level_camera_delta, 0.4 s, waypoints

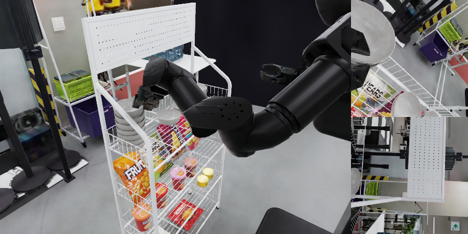R 384 369 1100, -86 -7 50, 51 -5 86, 89. L -138 449 869, -31 65 69, 94 30 14, 15. Camera 643, 0 50 87, 100 0 0

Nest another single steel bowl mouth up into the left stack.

L500504501499500500519
